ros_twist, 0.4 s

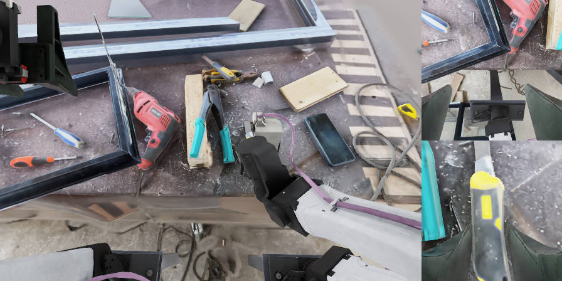R 280 -109 29, 80 -2 -60, -1 -100 2, 39. L 275 275 316, 46 -1 -89, 2 -100 2, 87. Camera 52 1 570, 46 2 -89, 2 -100 -1

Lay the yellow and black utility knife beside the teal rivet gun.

right_twist: {linear: {x: 0.000, y: -0.001, z: -0.014}, angular: {x: 0.01, y: -0.01, z: 0.00}}
right_gripper: {position: 0.034}
left_twist: {linear: {x: 0.000, y: 0.000, z: 0.000}, angular: {x: 0.00, y: 0.00, z: 0.00}}
left_gripper: {position: 0.087}
